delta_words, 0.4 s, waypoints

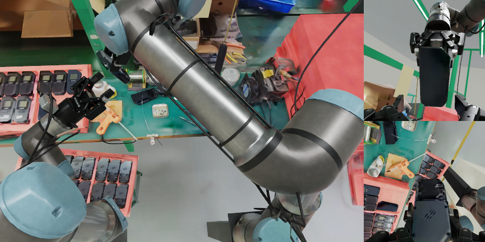R -164 572 408, -39 86 -33, 42 -16 -90, 57. L -190 647 384, 76 -28 58, 53 -25 -81, 80. Camera 1035, 5 92 38, 100 -5 0

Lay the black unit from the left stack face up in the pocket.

R right 0 tipaway 0 close 40 L right 11 up 7 near 2 tipaway 4 cw 2 tipright 2 open 1
